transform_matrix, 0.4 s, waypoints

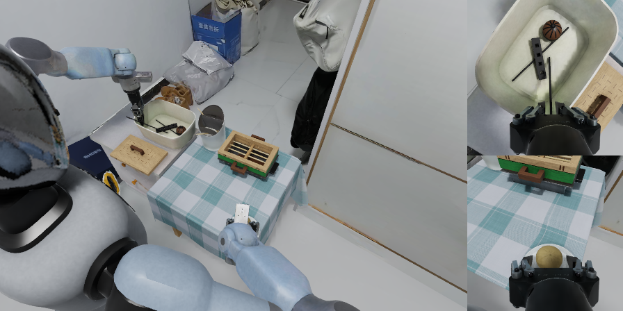R 389 -173 28, 53 22 -82, 40 -92 0, 67. L 547 441 89, -7 -6 -100, -79 -61 9, 21. Camera -26 -387 1001, 53 33 -78, 52 -86 0
right matrix: 0.752 0.396 0.527 0.389 0.326 -0.918 0.225 -0.173 0.573 0.003 -0.820 0.028; gripper: 0.067
left matrix: 0.613 -0.787 -0.069 0.547 -0.790 -0.611 -0.055 0.441 0.002 0.088 -0.996 0.089; gripper: 0.021

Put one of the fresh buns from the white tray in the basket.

right matrix: 0.753 0.396 0.525 0.390 0.326 -0.918 0.224 -0.173 0.571 0.003 -0.821 0.024
left matrix: 0.612 -0.788 -0.070 0.547 -0.791 -0.609 -0.057 0.440 0.002 0.090 -0.996 0.084
